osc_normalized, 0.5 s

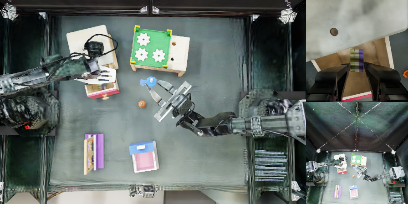R 98 -3 219, 66 75 0, -75 66 0, 17. L 121 192 73, -1 0 -100, -7 -100 0, 26. Camera -2 2 884, 6 -2 -100, 0 -100 2

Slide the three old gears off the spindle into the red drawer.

[0.000, 0.000, 0.000, 0.000, 0.000, 0.000, 1.00, 0.002, -0.003, -0.012, -0.005, -0.004, 0.000, 1.00]
